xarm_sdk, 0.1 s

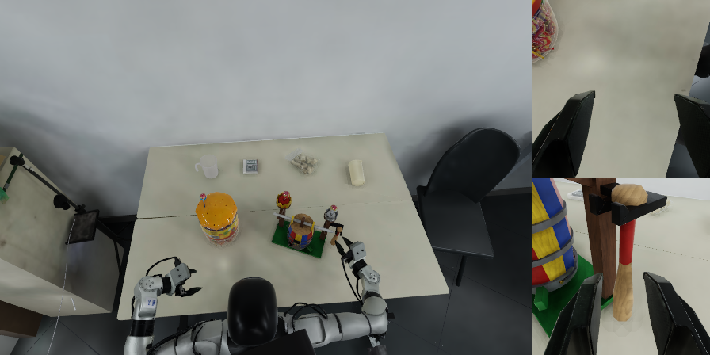R 314 -316 105, 91 38 -18, 39 -92 0, 27. L 188 208 135, 28 -72 -64, -93 -38 2, 56. Camera -106 -13 1159, 57 -3 -82, -5 -100 0
right.set_servo_cartesian([313.7, -316.0, 105.5, 179.9, -79.7, 23.0])
right.set_gripper_position(281)
left.set_servo_cartesian([188.0, 207.6, 135.4, 178.6, -50.4, -66.7])
left.set_gripper_position(583)

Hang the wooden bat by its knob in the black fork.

right.set_servo_cartesian([286.3, -327.5, 113.7, 181.9, -81.1, 20.7])
right.set_gripper_position(287)
left.set_servo_cartesian([187.9, 207.5, 135.5, 178.6, -50.4, -66.7])
left.set_gripper_position(585)
